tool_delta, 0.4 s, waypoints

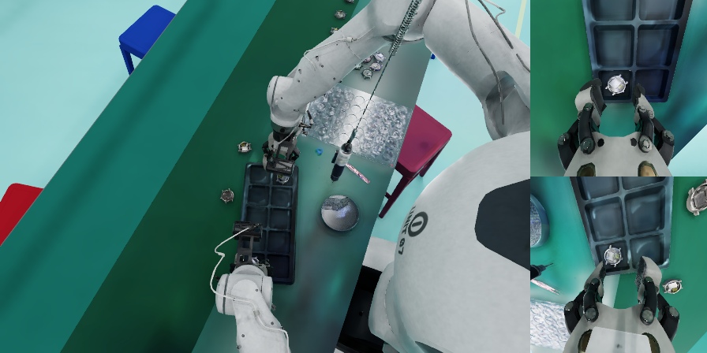R 38 913 428, -9 91 -40, -97 0 24, 55. L -30 919 153, 3 91 41, 100 -1 -7, 48. Camera 962, 0 92 40, 100 0 0

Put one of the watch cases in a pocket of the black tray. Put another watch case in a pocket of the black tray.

R482536493485500532501 L501497460502500498503
